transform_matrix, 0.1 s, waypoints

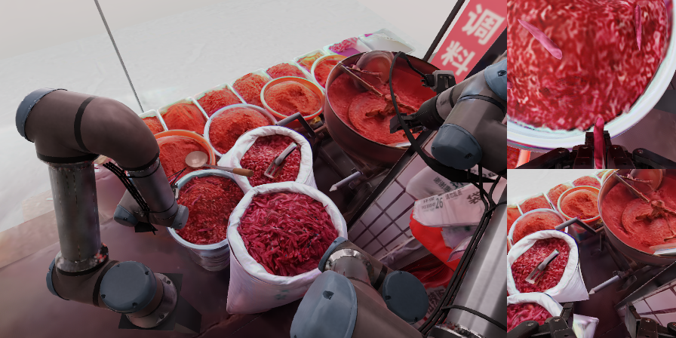R 396 -361 720, 43 6 -90, 6 -100 -4, 58. L 346 396 200, -1 -5 -100, -99 -11 1, 12. Camera -133 48 1297, 55 0 -84, 3 -100 3
right matrix: 0.900 0.062 0.431 0.396 0.041 -0.997 0.059 -0.361 0.433 -0.036 -0.901 0.720; gripper: 0.058
left matrix: 0.114 -0.993 -0.009 0.346 -0.992 -0.113 -0.053 0.396 0.052 0.015 -0.999 0.200; gripper: 0.012

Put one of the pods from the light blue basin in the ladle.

right matrix: 0.899 0.063 0.433 0.396 0.039 -0.997 0.064 -0.362 0.436 -0.041 -0.899 0.721
left matrix: 0.114 -0.993 -0.015 0.348 -0.993 -0.113 -0.040 0.396 0.038 0.019 -0.999 0.201; gripper: 0.011
